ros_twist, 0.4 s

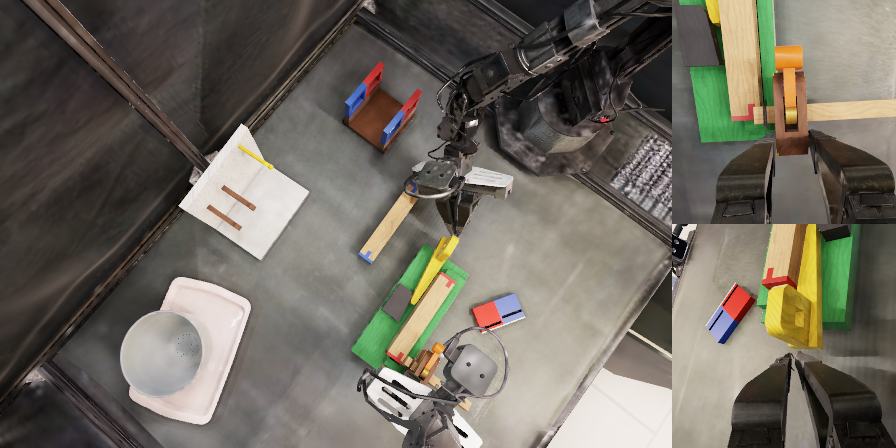R 18 -184 56, -55 58 -60, 82 25 -51, 0. L -70 53 93, 2 -26 -97, -100 -5 -1, 24. Camera 97 35 766, 12 -14 -98, -77 -64 0

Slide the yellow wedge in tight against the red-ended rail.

right_twist: {linear: {x: -0.012, y: 0.062, z: -0.002}, angular: {x: 0.00, y: 0.00, z: 0.00}}
right_gripper: {position: 0.000}
left_twist: {linear: {x: 0.000, y: 0.000, z: 0.000}, angular: {x: 0.00, y: 0.00, z: 0.00}}
left_gripper: {position: 0.000}
